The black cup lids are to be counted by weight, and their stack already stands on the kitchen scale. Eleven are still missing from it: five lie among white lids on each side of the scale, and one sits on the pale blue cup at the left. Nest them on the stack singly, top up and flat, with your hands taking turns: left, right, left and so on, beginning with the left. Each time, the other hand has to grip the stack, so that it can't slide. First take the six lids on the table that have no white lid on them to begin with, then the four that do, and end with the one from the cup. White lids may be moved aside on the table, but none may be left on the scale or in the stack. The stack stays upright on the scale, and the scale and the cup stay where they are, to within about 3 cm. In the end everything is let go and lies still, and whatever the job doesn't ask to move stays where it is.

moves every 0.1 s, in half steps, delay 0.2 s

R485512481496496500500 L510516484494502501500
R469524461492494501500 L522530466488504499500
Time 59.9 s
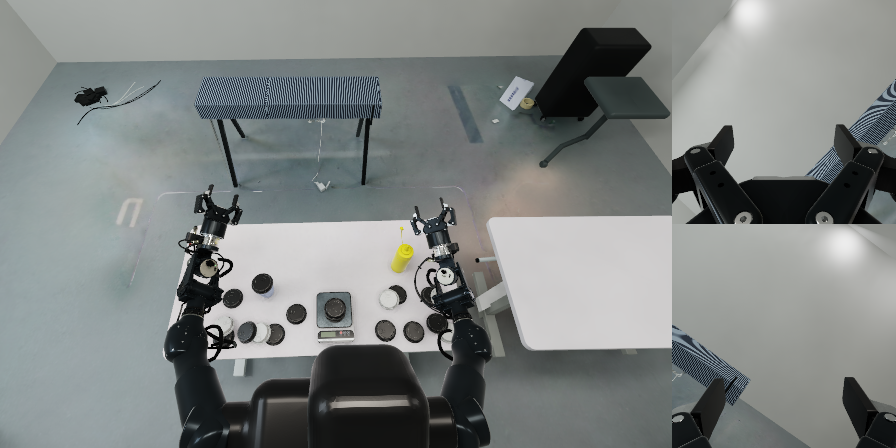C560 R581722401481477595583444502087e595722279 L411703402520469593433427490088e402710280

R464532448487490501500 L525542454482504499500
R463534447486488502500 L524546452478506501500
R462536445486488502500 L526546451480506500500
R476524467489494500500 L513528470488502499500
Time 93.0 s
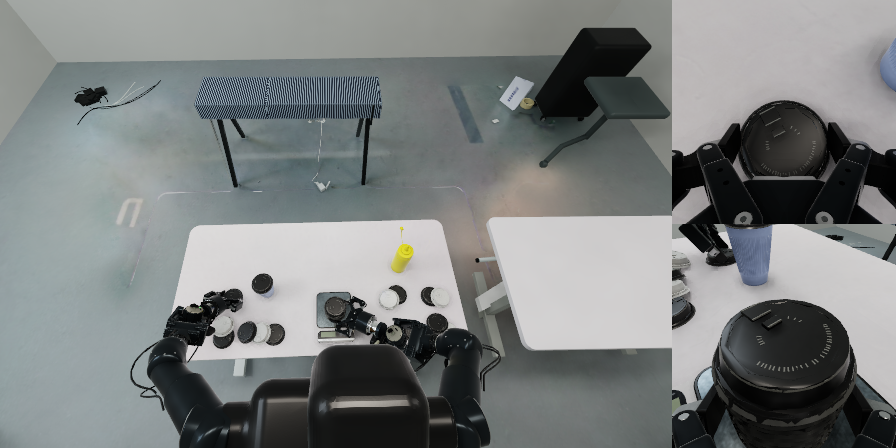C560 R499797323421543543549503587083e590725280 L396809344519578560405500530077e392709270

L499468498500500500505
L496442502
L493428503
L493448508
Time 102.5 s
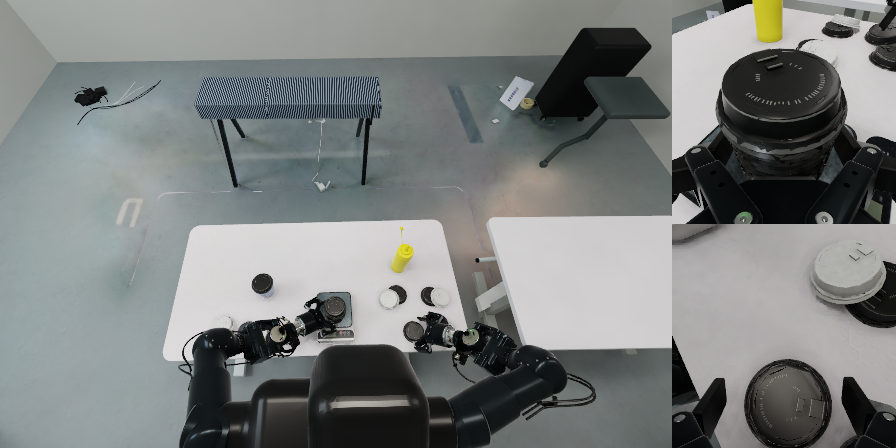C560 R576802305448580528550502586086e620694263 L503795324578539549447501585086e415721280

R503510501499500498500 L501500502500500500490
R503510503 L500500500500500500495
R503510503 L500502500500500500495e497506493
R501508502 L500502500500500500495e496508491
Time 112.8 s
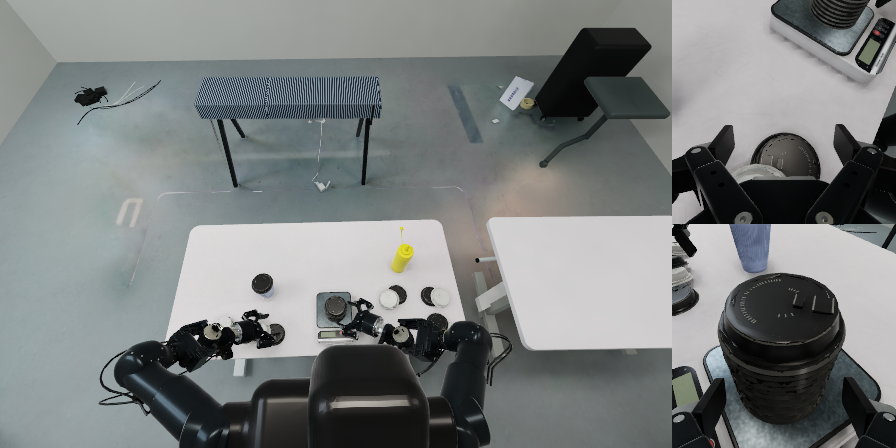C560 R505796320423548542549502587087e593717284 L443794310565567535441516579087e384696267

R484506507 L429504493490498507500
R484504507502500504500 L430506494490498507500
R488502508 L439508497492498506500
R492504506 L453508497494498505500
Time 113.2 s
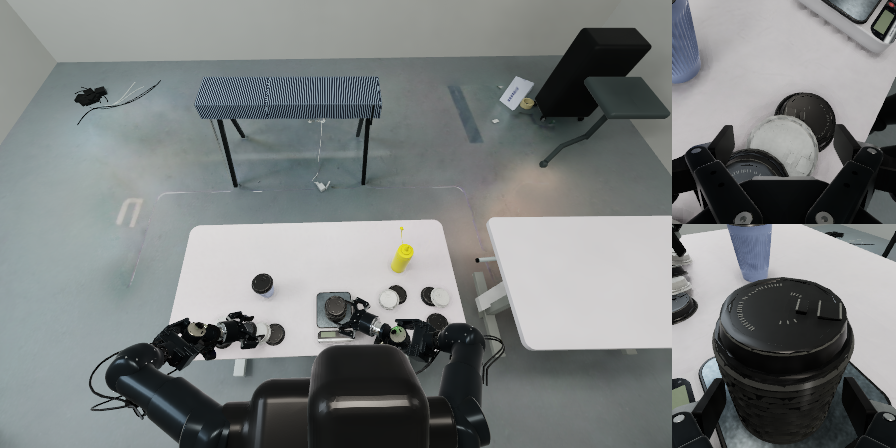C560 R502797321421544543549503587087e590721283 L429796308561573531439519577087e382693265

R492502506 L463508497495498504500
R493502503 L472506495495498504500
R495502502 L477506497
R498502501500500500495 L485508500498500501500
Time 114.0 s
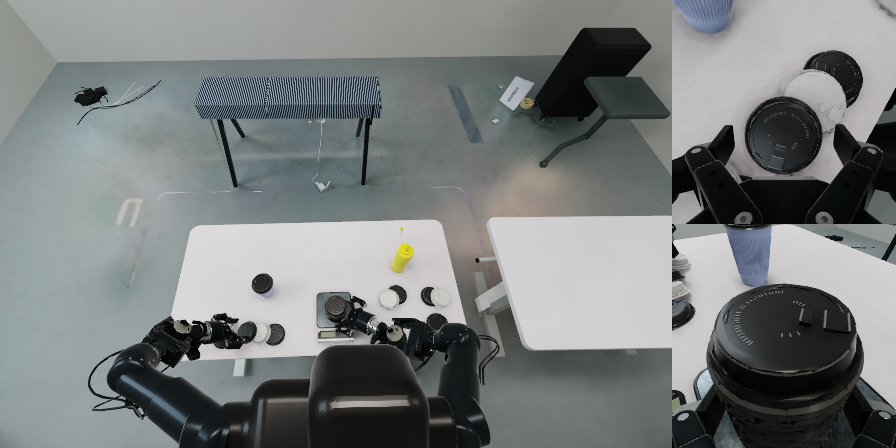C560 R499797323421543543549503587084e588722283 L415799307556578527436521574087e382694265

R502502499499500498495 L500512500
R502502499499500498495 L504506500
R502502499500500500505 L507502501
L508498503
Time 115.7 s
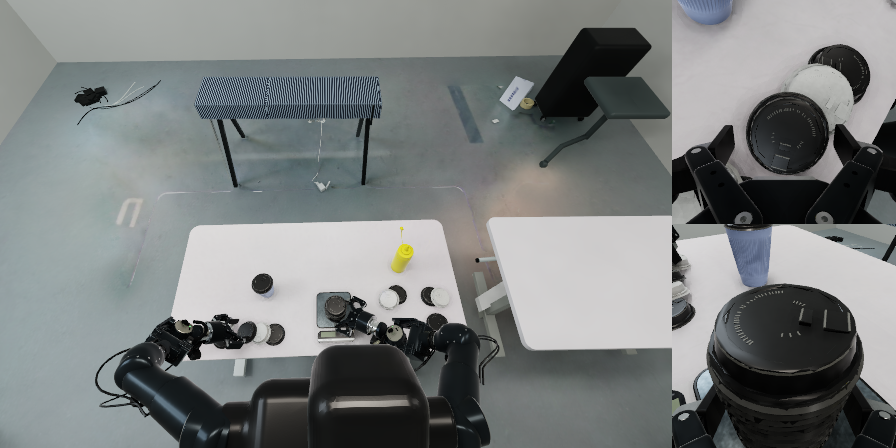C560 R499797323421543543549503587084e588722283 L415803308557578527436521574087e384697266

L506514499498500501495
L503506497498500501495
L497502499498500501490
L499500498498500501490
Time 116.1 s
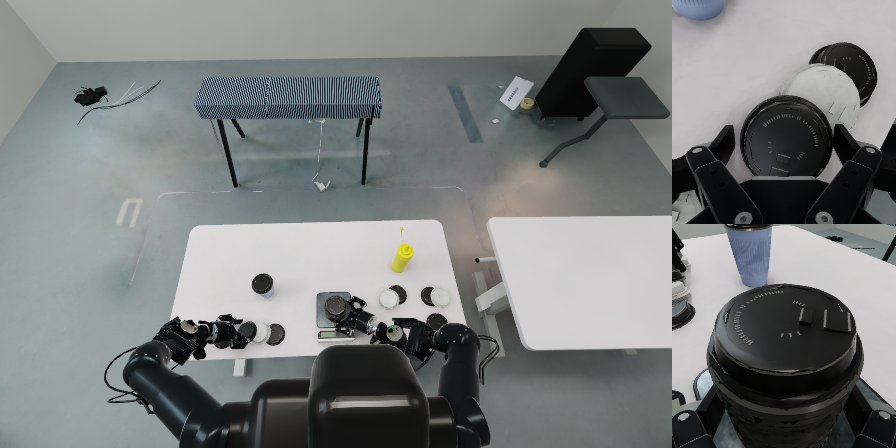C560 R499797323421543543549503587084e588722283 L417806308557578526436521574083e385700267

L499500498501500502490
L499500498500500500490
L497502497498500501495
L496502500501500502495
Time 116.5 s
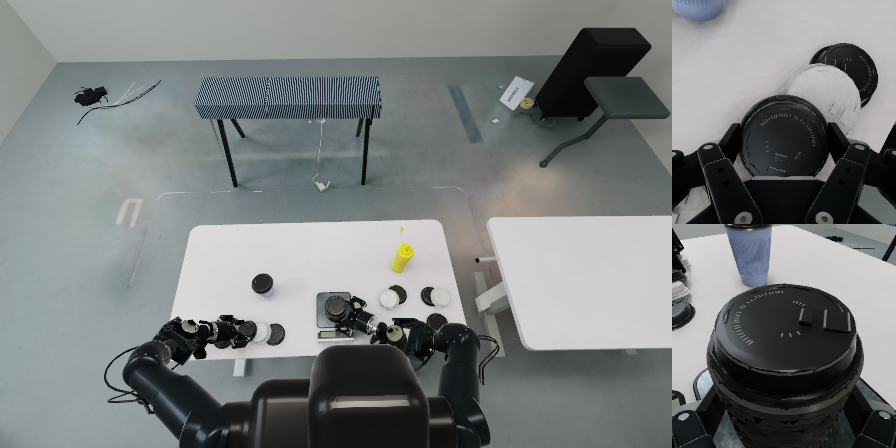C560 R499797323421543543549503587084e588722283 L418806308557578526436521574077e385700267

L499486498500500500495
L497468499500500500505
L495446502
L499432503
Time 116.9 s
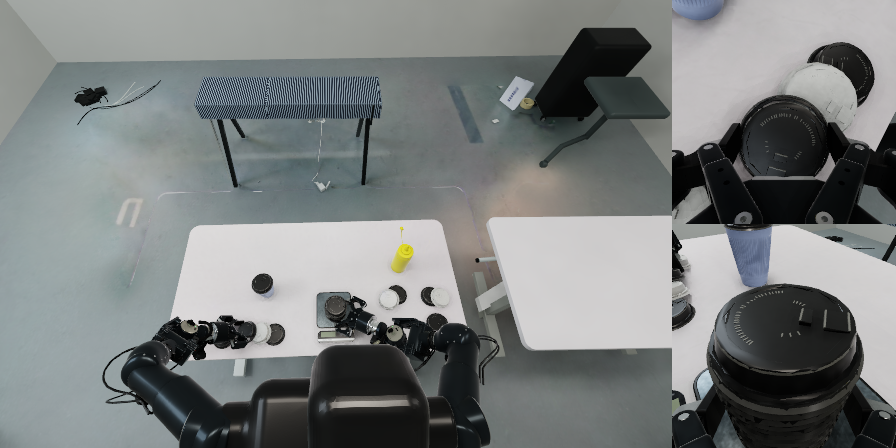C560 R499797323421543543549503587084e588722283 L418804308556578526436522574076e384697266

L498454505
L494482507
L496498502
hold
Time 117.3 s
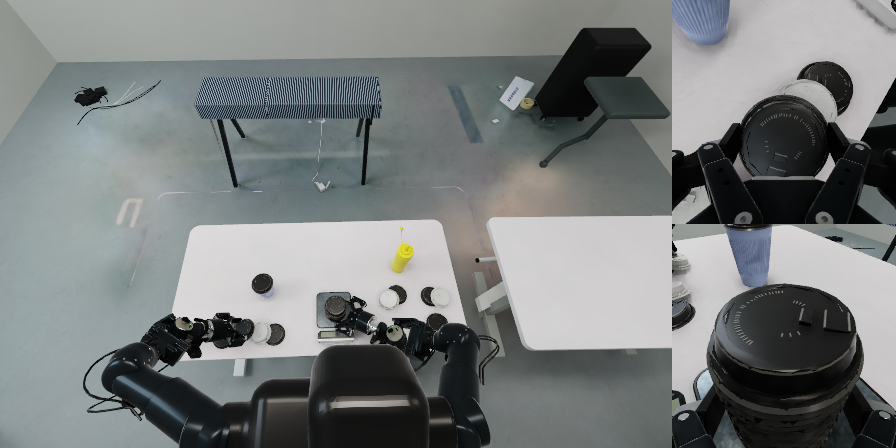C560 R499797323421543543549503587084e588722283 L418795308556578526436521574076e381690264

hold
L517486503499502503500
L538474507
L565456517502504505500
L574446519503506507500
L589436523505506506500
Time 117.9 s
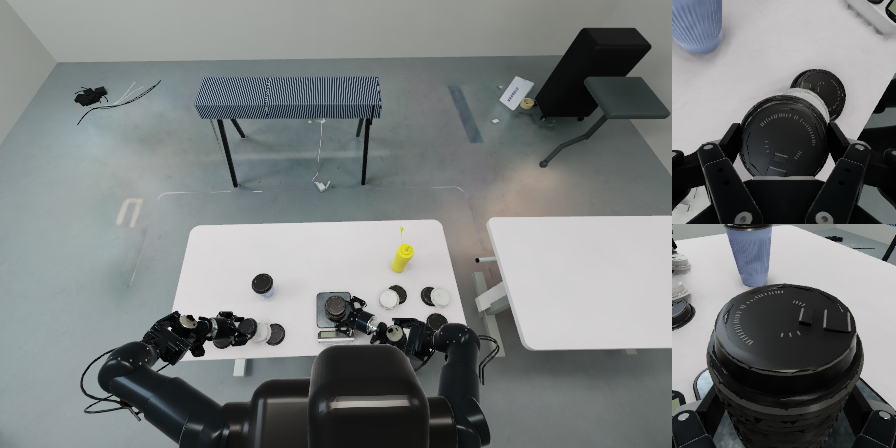C560 R499797323421543543549503587084e588722283 L424792309553581525436520574076e381687265

L588438524504506509500
L593436522503508507500
L596436523505508506500
L587450518502508505500
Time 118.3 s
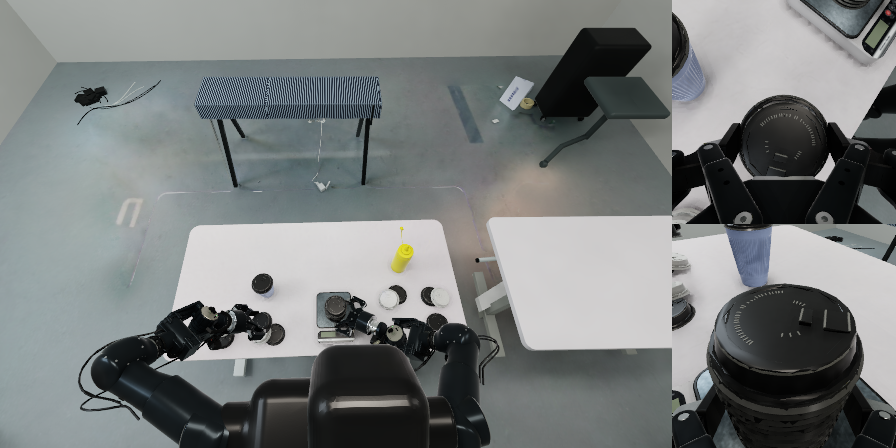C560 R499797323421543543549503587084e588722283 L439782312549584524437515576076e382681267

L579464515502508505500
L570474514502506505500
L576480512502506504500
L576488514502506505500
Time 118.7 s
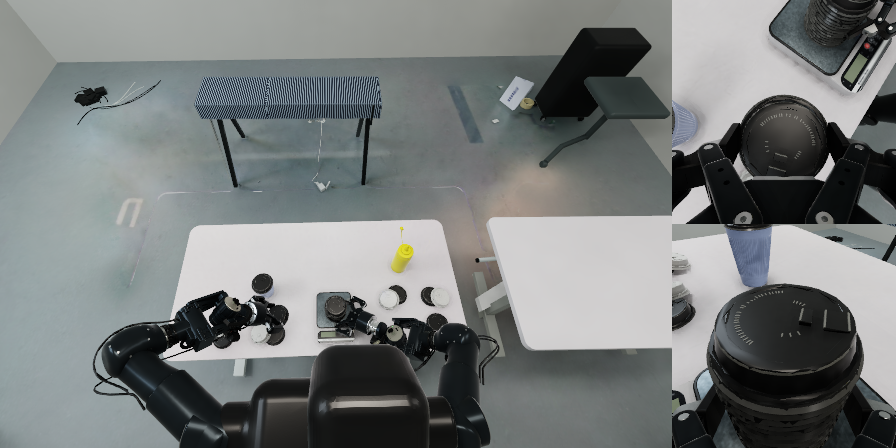C560 R499797323421543543549503587084e588722283 L456772316545586524439510579076e387680275

L577490511502508505500
L577494511502508504500e563492557
L576498514502506505500e573486559
L574496517503506507500
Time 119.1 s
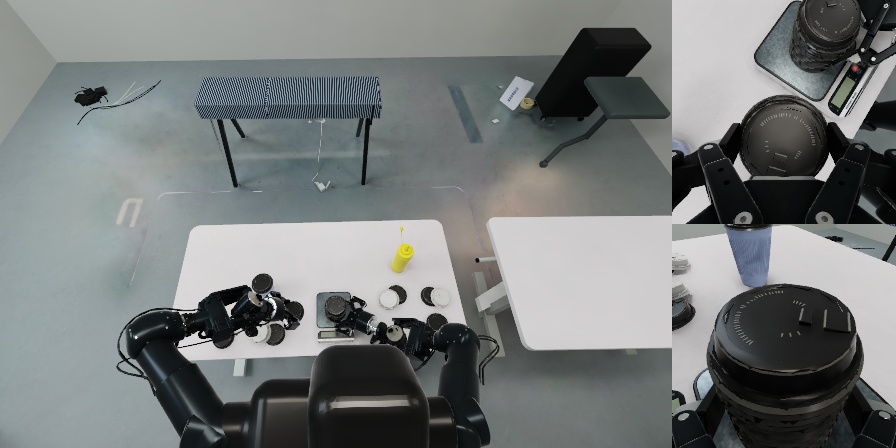C560 R499797323421543543549503587084e588722283 L468771318543588523441508580076e394682283

L576498514501506506500
L579502515501506506500
L576502514502506505500e587486538
L577504511502506505500e592478533
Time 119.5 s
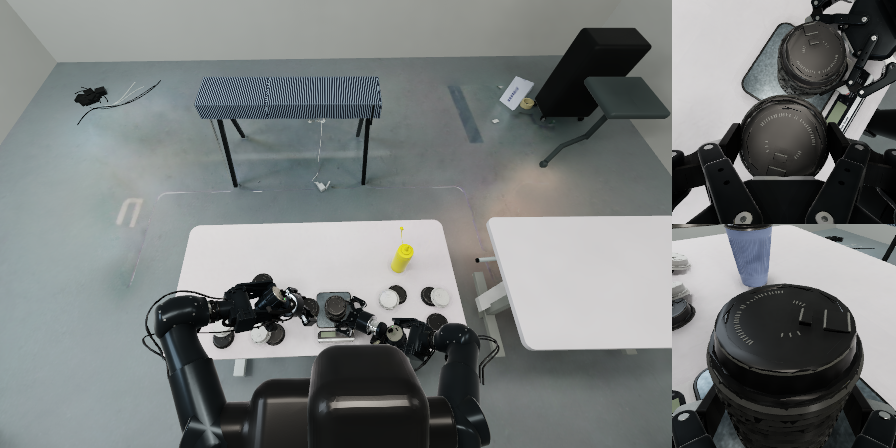C560 R499797323421543543549503587084e588722283 L484771322538590523443504582076e410680293

L575504516503508507500
L572504514502506505500
L561510508502504504500
L551512506502504504500e569492506
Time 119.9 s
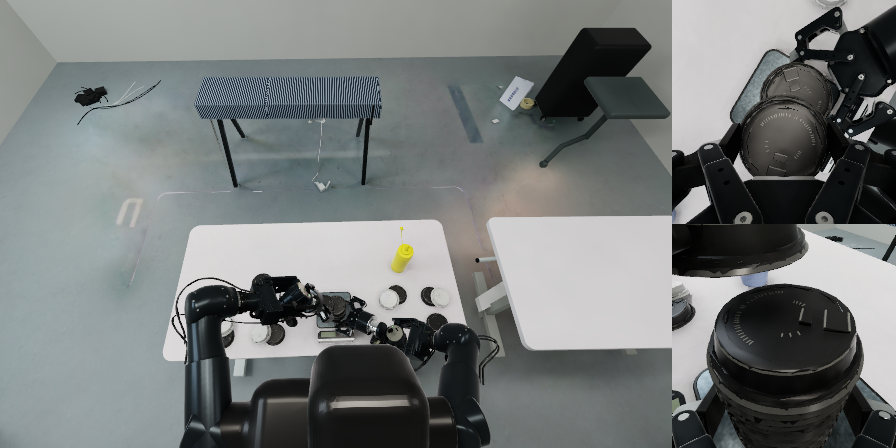C560 R499797323421543543549503587084e588722283 L497772324535591522445501584076e426679299

L541514503e563488504
L527504506
L512510501
L504518500
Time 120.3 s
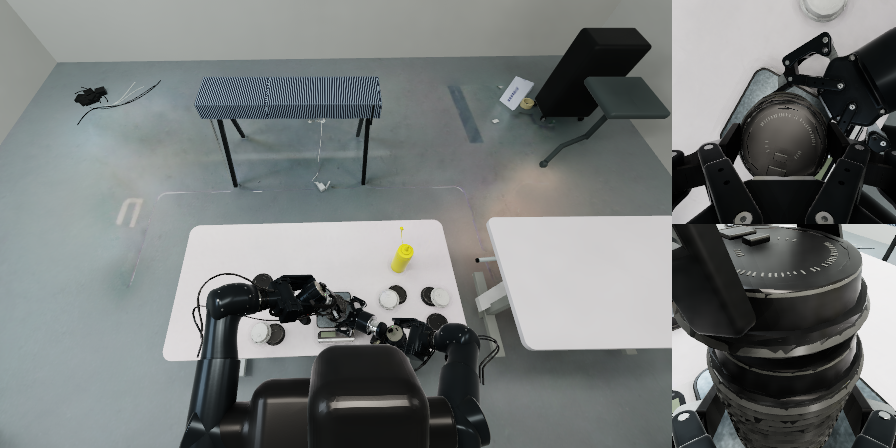C560 R499797323421543543549503587084e588722283 L505775325534591522446499584076e436679300

L502522499
L503518497e517502499
L504516498e517500499
L504514500
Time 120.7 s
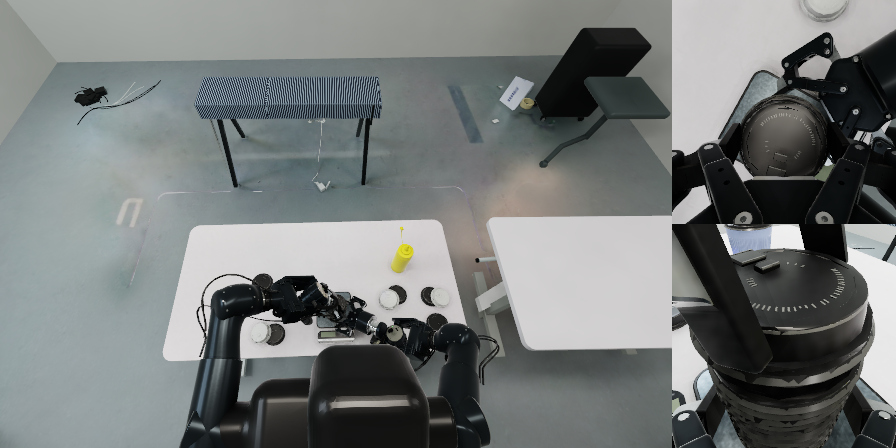C560 R499797323421543543549503587084e588722283 L505778325534592522446499584076e438681300

L504514500
L501512497
L502506499500502500514
L502504499501502502512
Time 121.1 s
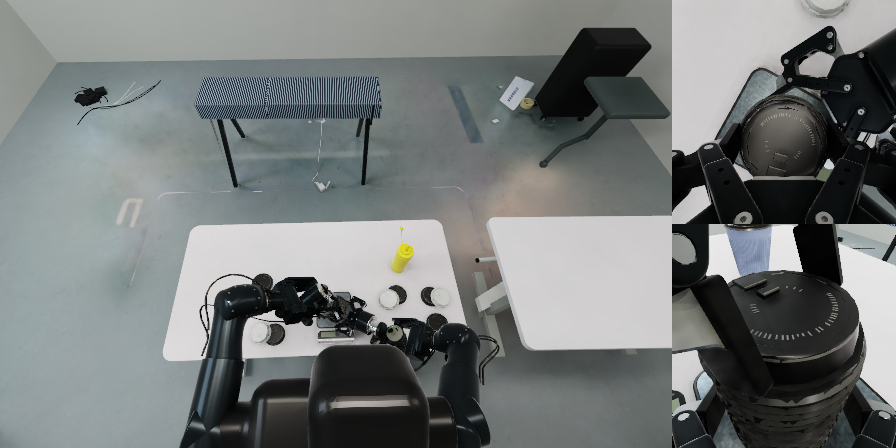C560 R499797323421543543549503587084e588722283 L505780326534591523446499584076e440681300

L504502498500500500509
hold
hold
hold
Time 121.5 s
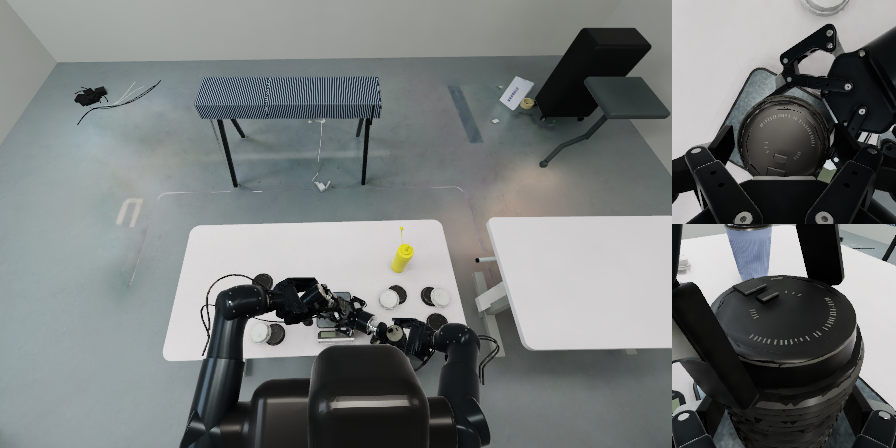C560 R499797323421543543549503587084e588722283 L505781325533592522447498585087e439681300

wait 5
R500502500500500500514 L489496494503500497500
L479494488507500490500
R523496488499500498500 L469496485509500485500
R539486476498500496500 L465498485510500482500
R563488478494502492500 L467504486510498482500
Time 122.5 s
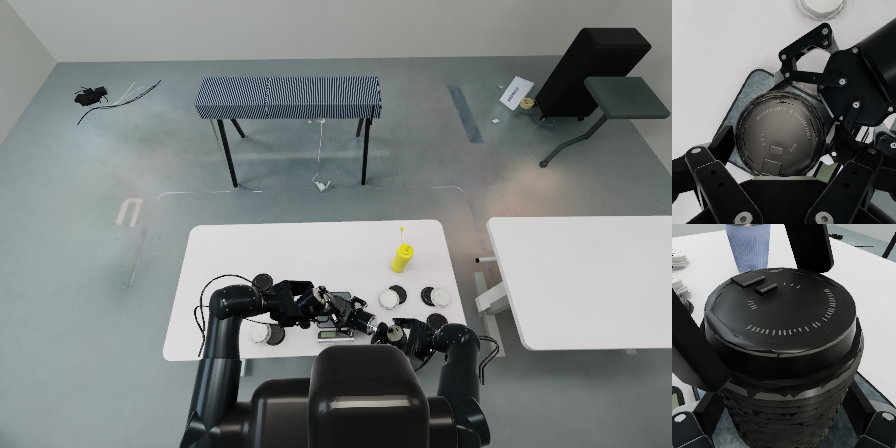C560 R501798321421544543549503587086e590721283 L504780323540588526447499585087e434682300

R567486483493504490500 L473508488508498483500e443524491
R563488489493504490500 L477510488505498487500e454524490
R563490494493502490500 L483516492505498487500
R569492497492504488500 L487520495508500488500
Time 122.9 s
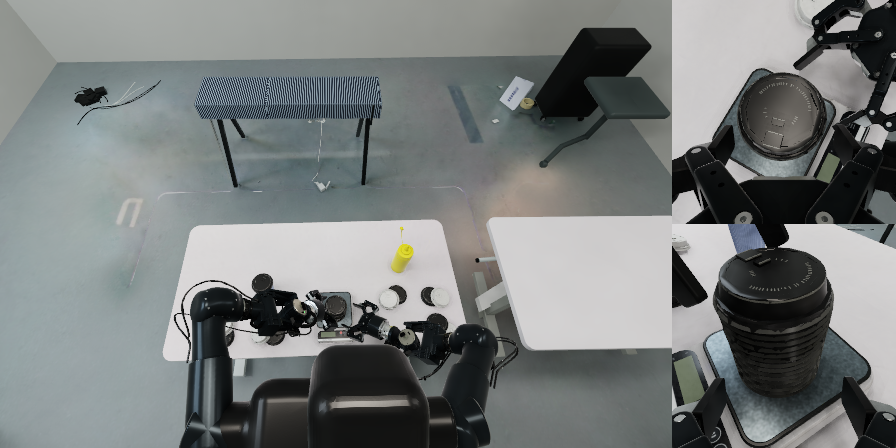C560 R512796317425550542551503586086e598715282 L499780321550581532447499585087e425684299

R574494499492504486500 L486524493508498488500
R543494498495502494500 L490516493503498492500
R545494502495502494500 L490518493503500492500
R558496498493502490500 L496518500507500486500
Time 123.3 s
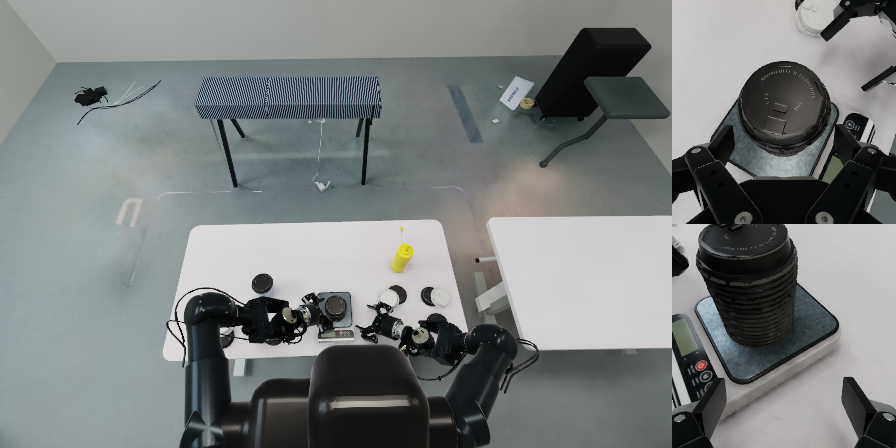C560 R526796316430559540553504585086e605707280 L498783321557574536447499585087e419689297

R576496503492504486500e533466476 L490528498509498485500
R543496503495504494500e522482481 L490520498505498491500
R544494504498504495500 L490520498503500492500
R556496499493502490500 L496518502508500488500
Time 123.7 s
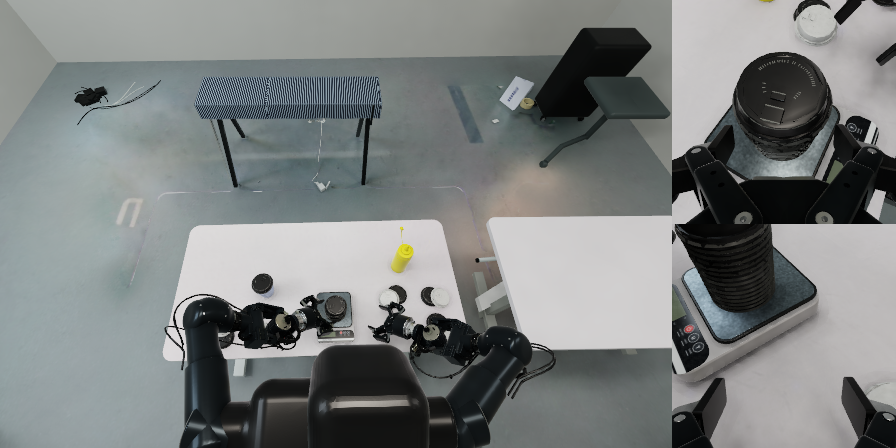C560 R538796316436567538555504583086e611701276 L497787320564566540447500585087e417696295

R575498501492504486500 L491528500508498488500
R543494503497504493500 L494520496503498492500
R545496502497504493500 L498518496505500491500
R557498501493502490500 L504518500508502488500
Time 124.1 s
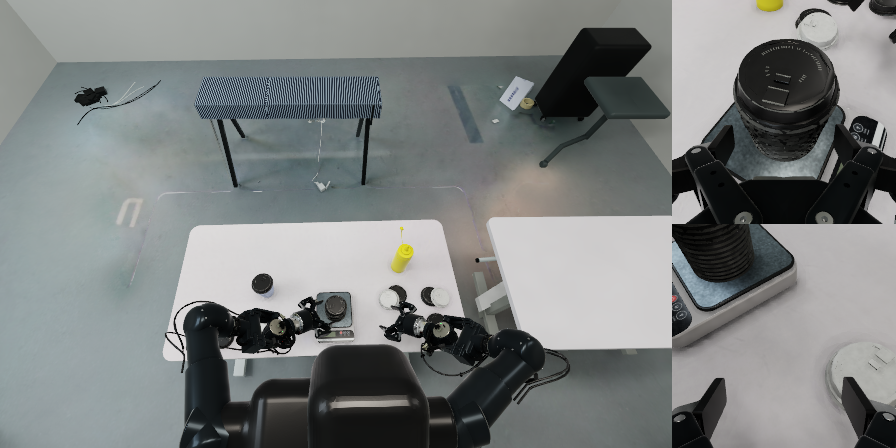C560 R550796315442573536557504582086e614696274 L496790321568559544446501584087e415701292

R576498503492504486500 L501528497508500488500
R545496506497502493500 L500518496505500491500
R544496504497502493500 L505514498503500492500
R557498501493502490500 L511508506506500489500
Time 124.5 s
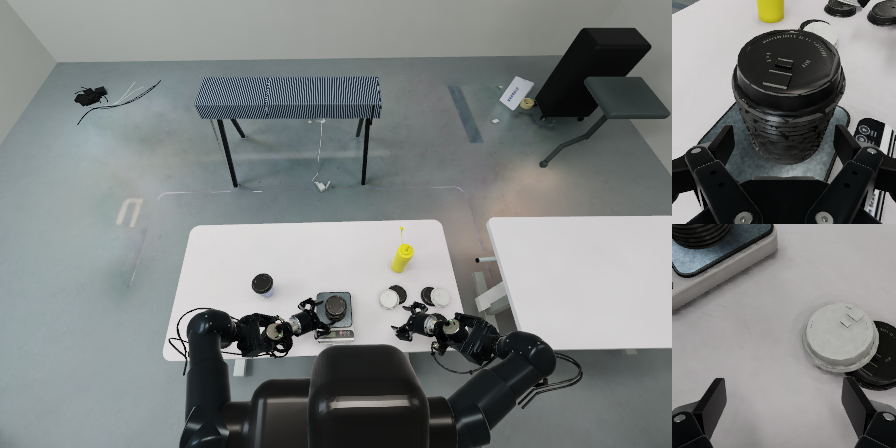C560 R561796315449579533559504581086e616692271 L497793321573550546446500584087e416708290

R576500503492506486500 L516510506508500488500
R546498505497504493500 L509508500505502491500
R544500504497502493500 L512506501502502495500
R557502501493502490500 L512504508502500495500
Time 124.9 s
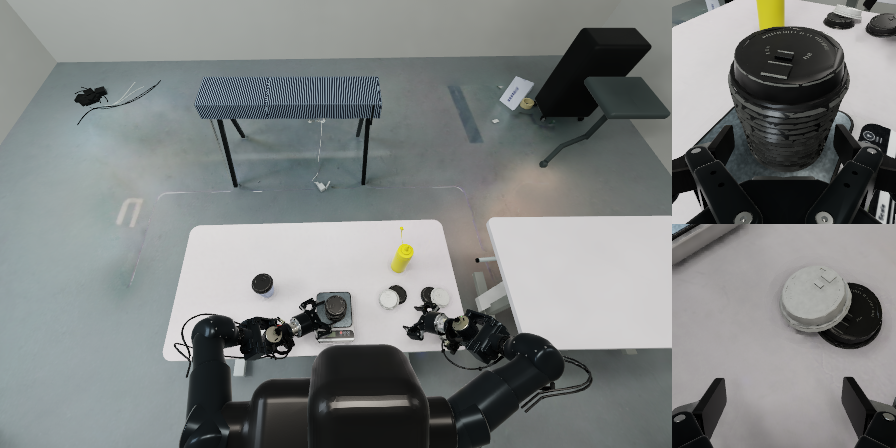C560 R572796314455584530561504579086e618689269 L499794322577542548447501585087e417713287

R576504503492504486500 L517502508504500494500e507522486
R546500505497502493500 L510504502e501518487
R544502504497502493500 L507506501
R549508502494502492500 L510504502
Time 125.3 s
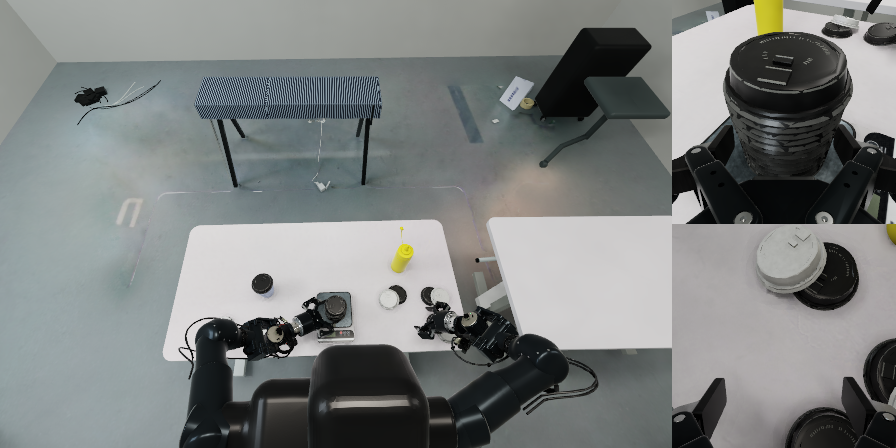C560 R583797314461588526562504578086e618687268 L501794324578538549447501585087e418715286

R554508504495502489500 L511502504
R541506503497502493500e502506495 L508502503
R521502502e502506495 L505502502
R516508502498502496500 L503502501500500500495
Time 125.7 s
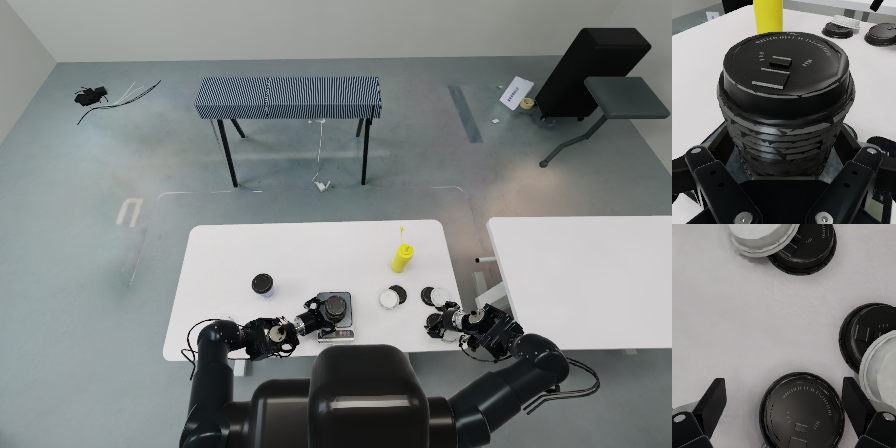C560 R593799314468592523564503577086e618687268 L503795325578538549447501585087e419717285

R516512502 L502502499500500500495
R512512501 L500502500500500500490
R509510500497500499500 L500500500500500500490
R507510501 L500502500500500500495
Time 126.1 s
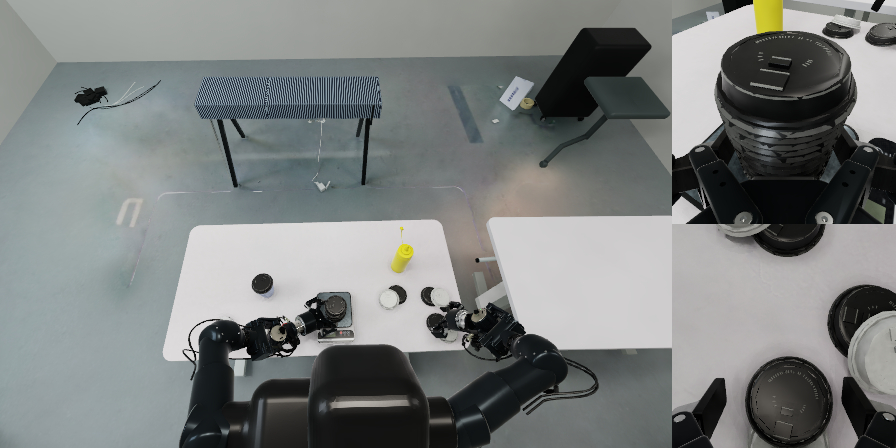C560 R598801314470593523565502576086e618688268 L503795325578538549447501585084e420717285

R505508502 L500502500500500500495e492508493
R505508502499500498500 L499502498500500500495e491508491
R505508502 L496502500500500500505
R501504502
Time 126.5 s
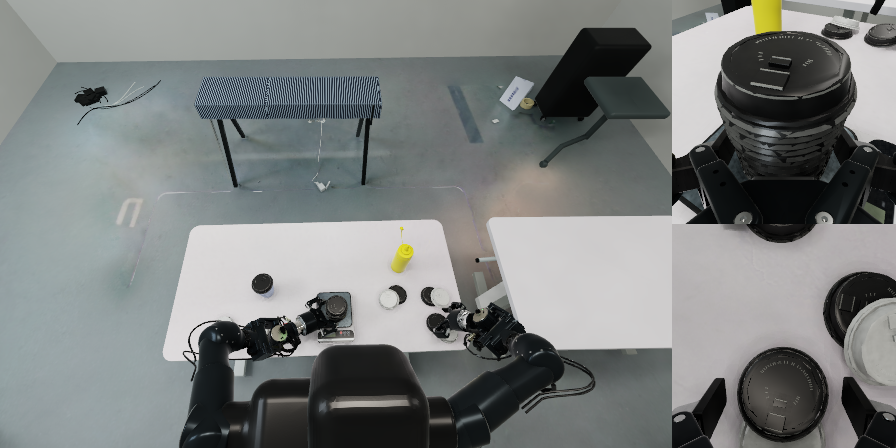C560 R600802314472593521565503576086e618689269 L504795325579538549447501585084e420718285

hold
R495500502
R495500502
R493500503
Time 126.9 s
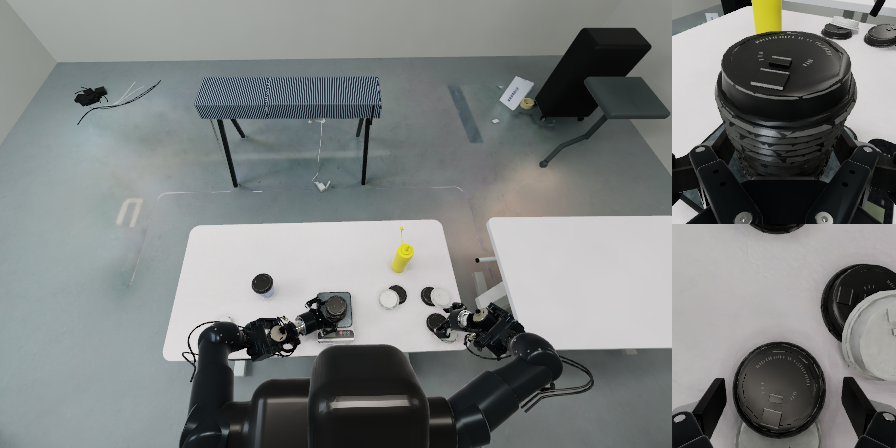C560 R601803314473594521565502576086e618690269 L504795325579538549447501585084e419718284

R495500502
hold
hold
hold
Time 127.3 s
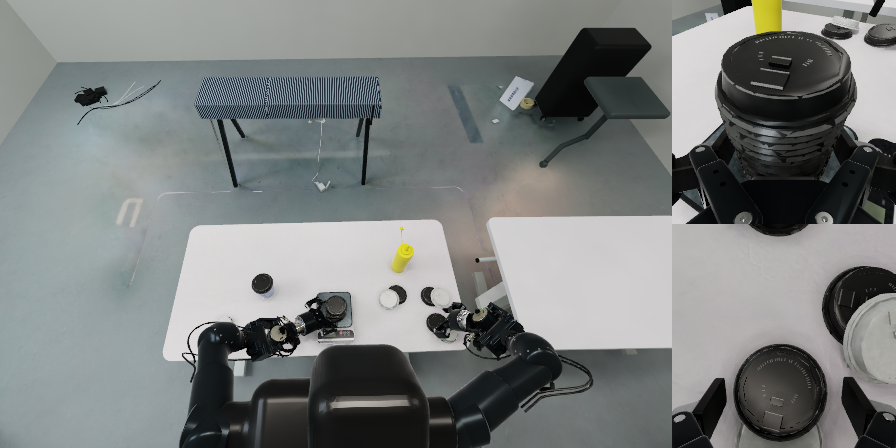C560 R600803314472594521565503576086e617691270 L504795325579538549447501585084e419718284

R500512500
R500526500
R502528499
R500524500
R500514500500500500495
R500506500500500500495
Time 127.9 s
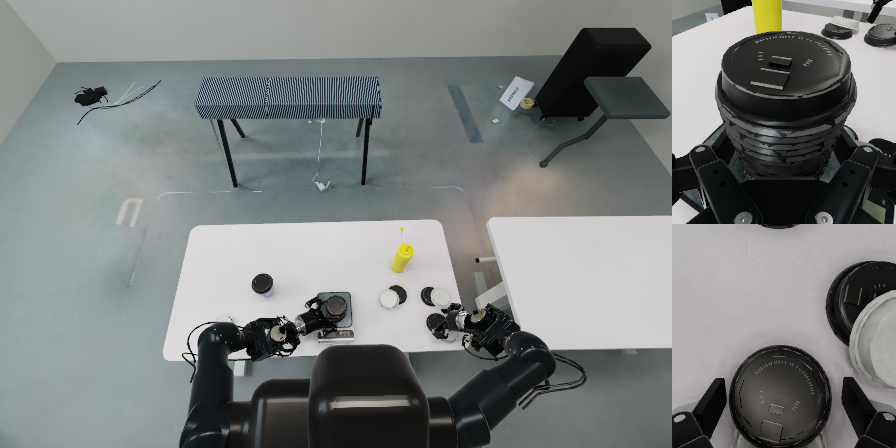C560 R600808314472594521565503576086e616694271 L503795325579538549447501585084e419718284

R503500501500500500490
R500500500500500500490
R500500500500500500490
R500500500500500500490
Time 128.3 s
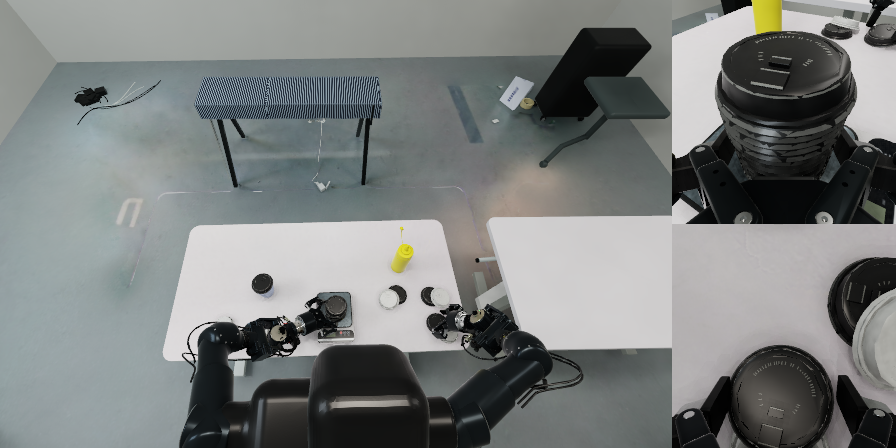C560 R600808314472594521565503576078e616695271 L503795325579538549447501585084e419718284

R500500500500500500490
R502500499500500500495
R502500499500500500495
R500484500500500500495
